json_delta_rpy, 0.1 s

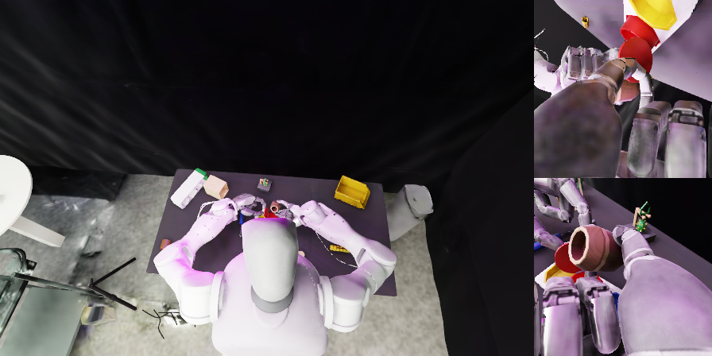R 462 -12 107, 54 84 -2, 53 -33 78, 44, tips -48 -70 200, -47 -128 201, -25 -78 97, -4 -80 91, 14 -84 82. L 450 54 75, -20 -73 -65, 97 -26 -1, 12, tips -39 91 189, -40 113 191, -22 83 95, -3 85 90, 15 90 78. Camera -93 -1 1357, 50 3 -87, 4 -100 -1

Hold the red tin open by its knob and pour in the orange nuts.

{"right": {"position": {"x": 3.9, "y": -0.1, "z": -0.1}, "rotation": {"roll": -2.3, "pitch": -1.4, "yaw": 0.8}, "grip": 0.31}, "left": {"grip": 0.06}}
